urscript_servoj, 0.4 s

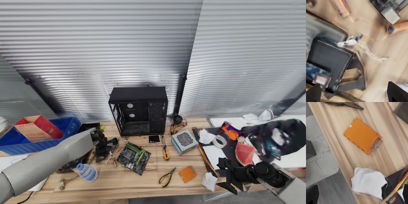R joints 39 -57 -8 128 -7 -36 47, 313 -285 220, 21 45 -87, 90 -43 0, 89. L joints 34 63 -66 -90 -2 40 54, 493 405 101, 2 3 -100, -95 -30 -3, 70. Torso joints -202. Base. Camera 154 60 877, 74 0 -67, 0 -100 0
servoj([0.6881, -1.0034, -0.1329, 2.2279, -0.1224, -0.6362, 0.8265]) # right
rq_move(3) # right
servoj([0.5994, 1.0996, -1.1456, -1.5622, -0.0427, 0.6953, 0.9499]) # left
rq_move(57) # left
set_torso([-0.202])
set_base([0.000, 0.000, 0.0000])

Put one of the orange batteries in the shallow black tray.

servoj([0.5365, 1.0890, -1.2101, -1.6638, 0.3199, 0.9387, 0.6209]) # left
rq_move(51) # left
set_base([0.000, 0.000, -0.0002])
